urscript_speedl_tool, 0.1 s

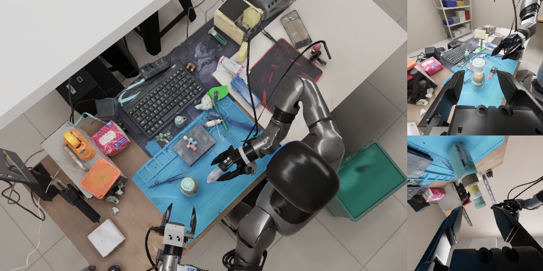R 45 1043 114, -84 34 -43, 28 -39 -87, 53. L -55 982 1, 17 34 92, 98 0 -18, 58. Camera 1201, 0 98 21, 100 0 0

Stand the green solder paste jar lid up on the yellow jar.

speedl(in_tool([0.000, 0.000, 0.000, 0.00, 0.00, 0.00]), a=5) # right
rq_move(89) # right
speedl(in_tool([0.000, 0.000, 0.000, 0.00, 0.00, 0.00]), a=5) # left
rq_move(72) # left
